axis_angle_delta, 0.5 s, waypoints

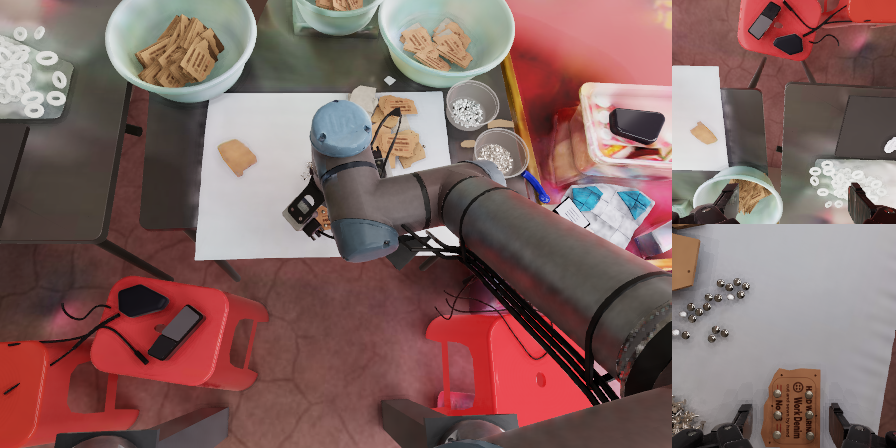R 451 -79 31, 1 0 -100, -99 -16 -1, 64. L 374 373 418, 45 2 -89, -2 100 1, 87. Camera 178 -44 768, 32 -5 -95, -3 -100 4

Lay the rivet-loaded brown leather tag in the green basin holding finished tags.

right position: -0.1 -0.1 -0.8; rotation: -0.18 0.95 -0.24 0.3; gripper: 6.4
left gripper: 8.7
